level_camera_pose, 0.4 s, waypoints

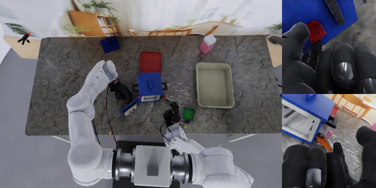R 170 1137 346, 15 -10 98, 21 -97 -13, 37, tips -16 -119 214, -5 -161 203, -25 -123 111, 3 -113 108, 6 -116 93. L -71 1201 388, 77 -5 -64, 1 100 -5, 16, tips 22 143 194, 29 163 184, -4 137 98, 19 125 96, 23 129 78. Camera 1277, 0 94 34, 100 0 0
R543784337515490598521403487037t500500500i500500500m500500500r500500500l500500500 L482800347577495436501600495016t500500500i500500500m500500500r500500500l500500500

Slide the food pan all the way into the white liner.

R548784335533515593550413496041 L482800347577495436502600494019t501500500
